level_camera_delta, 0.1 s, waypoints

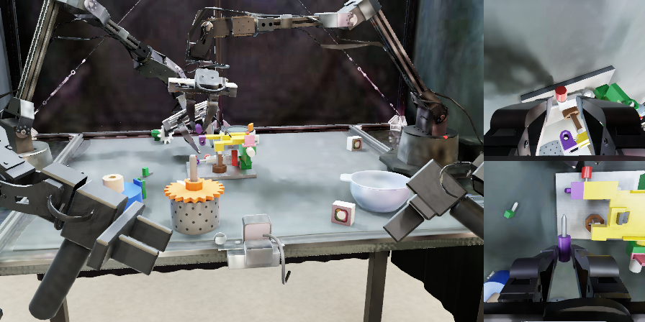R -97 238 1041, -11 99 -2, 98 11 15, 14. L -96 325 1158, 41 79 -46, 91 -39 15, 27. Camera 369, 0 30 95, 100 0 0

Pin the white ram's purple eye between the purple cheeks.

R501500500500500500486 L501516491499501501501
